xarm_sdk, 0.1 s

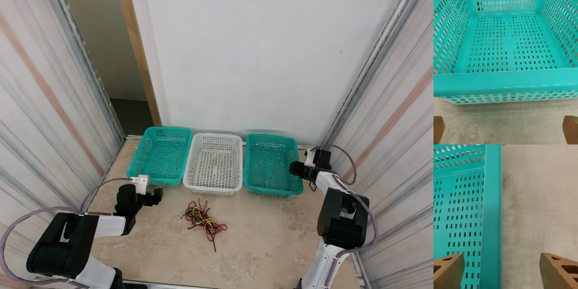R 532 -395 90, 68 9 -72, -11 -97 -22, 58. L 387 296 78, 89 -5 -45, -5 -100 0, 93. Camera -89 -36 880, 69 4 -72, 7 -100 1
right.set_servo_cartesian([532.3, -394.7, 90.0, -163.3, -40.9, -17.3])
right.set_gripper_position(531)
left.set_servo_cartesian([386.8, 296.1, 78.0, -179.8, -63.1, -3.2])
left.set_gripper_position(850)

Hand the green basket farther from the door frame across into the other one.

right.set_servo_cartesian([538.5, -393.5, 93.3, -163.4, -42.6, -18.6])
right.set_gripper_position(491)
left.set_servo_cartesian([386.8, 296.1, 78.1, -179.8, -63.1, -3.1])
